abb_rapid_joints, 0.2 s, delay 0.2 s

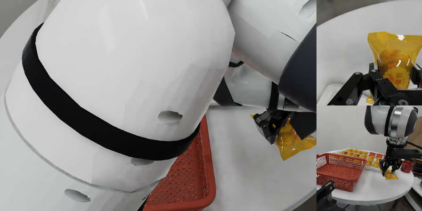R joints -53 41 22 -123 -38 159 -41, 491 -241 66, 3 2 -100, -65 76 -1, 49. Camera -97 -209 855, 61 21 -76, 19 -97 -12
MoveAbsJ [-53.3,40.7,21.8,-122.6,-38.0,159.0,-40.8], vmax, fine, tool0;
g_MoveTo 48.9;

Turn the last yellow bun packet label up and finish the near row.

MoveAbsJ [-43.6,45.6,20.9,-109.5,-31.4,154.1,-26.4], vmax, fine, tool0;
g_MoveTo 8.7;
